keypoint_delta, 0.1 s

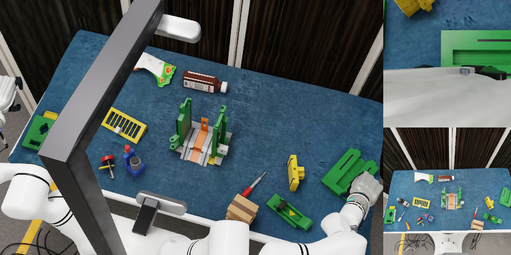R 484 1438 605, -37 86 35, 69 1 73, 38, tips -14 74 141, -26 128 140, -27 81 80, -45 84 77, -63 89 72. L -507 1231 810, 24 89 40, 9 -43 90, 43, tips 12 73 141, 25 131 141, 30 85 81, 49 88 78, 67 93 74. Camera 1502, 0 87 50, 100 0 0

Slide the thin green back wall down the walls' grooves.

R495507503497502493508502505t500500500i500500500 L500500500501498504500502496i500499500
